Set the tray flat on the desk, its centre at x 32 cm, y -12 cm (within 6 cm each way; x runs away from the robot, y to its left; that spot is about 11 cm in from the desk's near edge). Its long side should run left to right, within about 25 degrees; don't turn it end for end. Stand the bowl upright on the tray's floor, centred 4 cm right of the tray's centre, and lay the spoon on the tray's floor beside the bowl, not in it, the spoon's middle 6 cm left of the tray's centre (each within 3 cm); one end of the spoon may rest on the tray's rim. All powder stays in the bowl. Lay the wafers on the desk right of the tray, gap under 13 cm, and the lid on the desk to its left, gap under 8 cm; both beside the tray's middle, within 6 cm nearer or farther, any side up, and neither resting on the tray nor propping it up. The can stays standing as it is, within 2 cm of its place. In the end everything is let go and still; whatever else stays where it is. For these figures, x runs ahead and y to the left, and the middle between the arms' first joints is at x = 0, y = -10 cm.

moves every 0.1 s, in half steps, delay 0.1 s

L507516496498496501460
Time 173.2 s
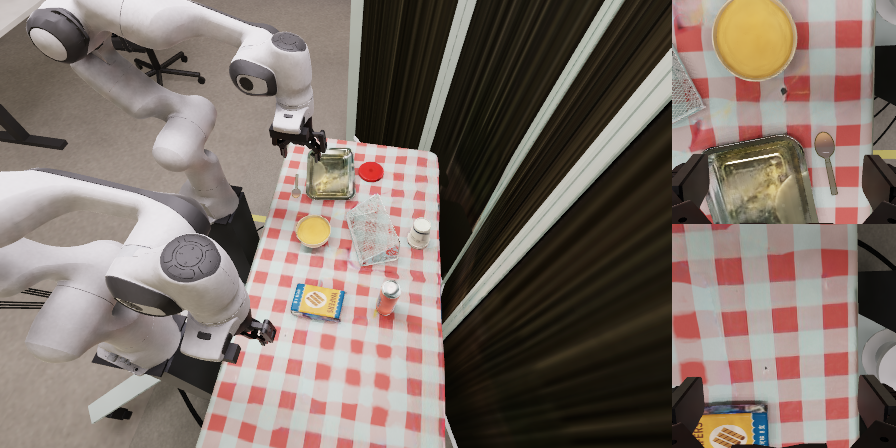C555 R451680304499600498402499521085e336595329 L474679428500600499402500521085e359595451

L514532492499490503460
L529570483495476508460
L539590475495464512460
L549612469492448518461
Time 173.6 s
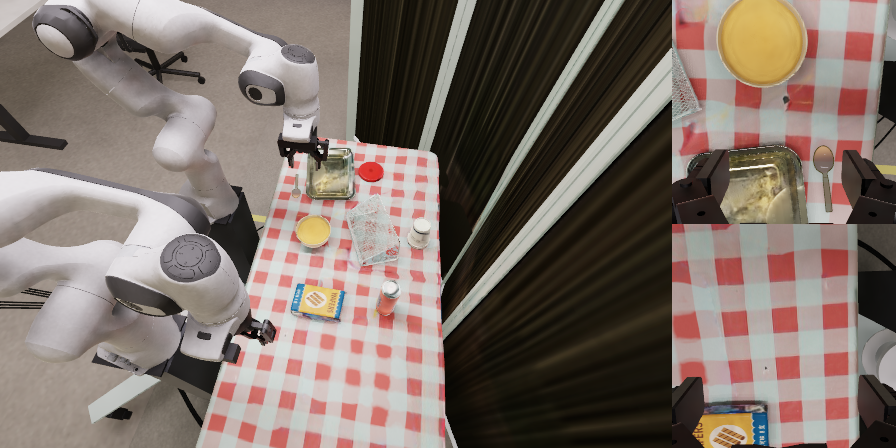C555 R451680304499600498402499521085e336595329 L478691426495600496400495504054e371591448

L554618466494436522470
L557620466495434524479
L554620466498438524488
L544602469498454520500
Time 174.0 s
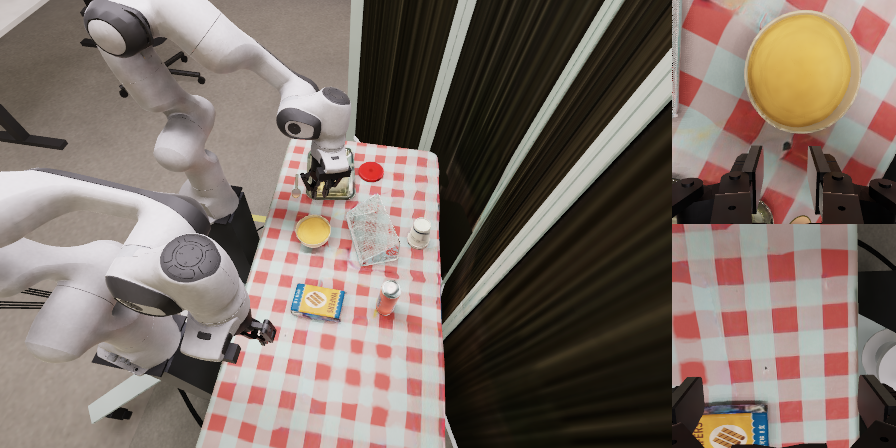C555 R451680304499600498402499521085e336595329 L488717419482598488412478458023e400588442

L540586477499468514500
L522554487500482507500
L510534494499494503500
L502512496
